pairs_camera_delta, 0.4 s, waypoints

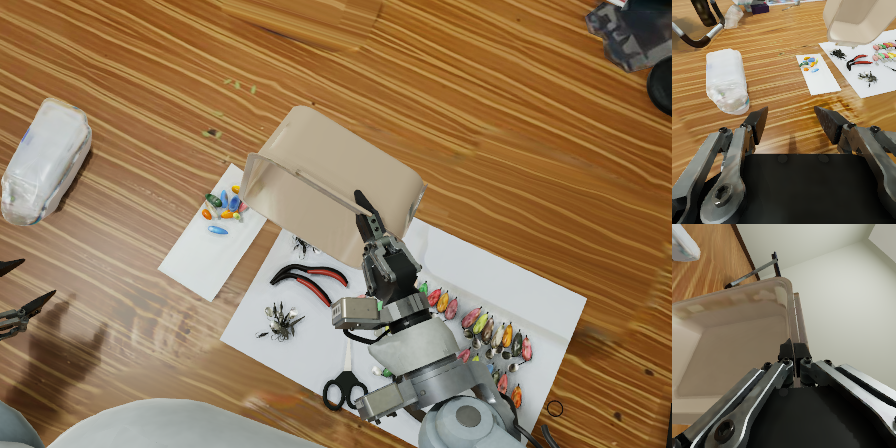R 26 -30 894, -37 -91 19, 25 -30 -92, 3. L -420 76 1080, 53 -40 75, 75 64 -18, 65. Camera 1196, 0 -27 -96

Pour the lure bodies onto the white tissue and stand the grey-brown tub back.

R: position x=+50 y=+0 z=+2 rotation rx=-6.9 ry=-2.4 rz=+8.1 grip=-3 | L: grip=+1
